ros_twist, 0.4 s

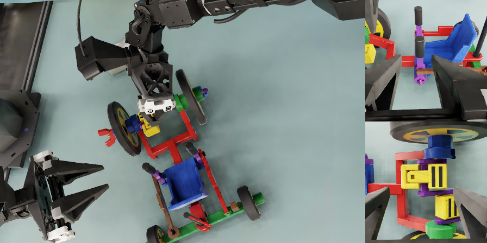R 12 54 115, -39 31 -87, 87 43 -23, 64. L -137 114 152, 45 -86 -25, -89 -47 2, 29. Camera -244 -205 707, 34 29 -89, 10 -96 -27

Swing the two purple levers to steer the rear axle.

right_twist: {linear: {x: 0.000, y: -0.001, z: 0.001}, angular: {x: 0.00, y: 0.00, z: 0.00}}
right_gripper: {position: 0.064}
left_twist: {linear: {x: -0.015, y: 0.027, z: 0.019}, angular: {x: 0.00, y: 0.00, z: 0.00}}
left_gripper: {position: 0.030}
